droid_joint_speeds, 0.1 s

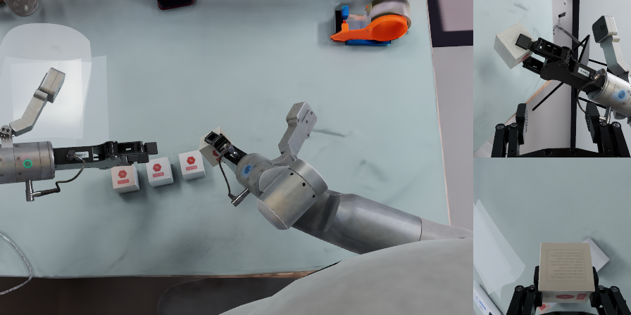R joints 14 19 -57 -103 106 -25 -58, 395 25 126, 56 30 -77, -64 -44 -63, 39. L joints -64 58 99 -76 -110 48 -45, 385 148 222, -1 -93 -38, -11 -37 92, 54. Camera 137 48 985, 27 -6 -96, -21 -98 0

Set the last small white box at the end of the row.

[-0.01, -0.09, 0.37, 0.16, 0.56, 0.04, -0.14, 1.00, -0.01, 0.01, 0.00, 0.01, 0.02, 0.01, -0.03, 0.22]
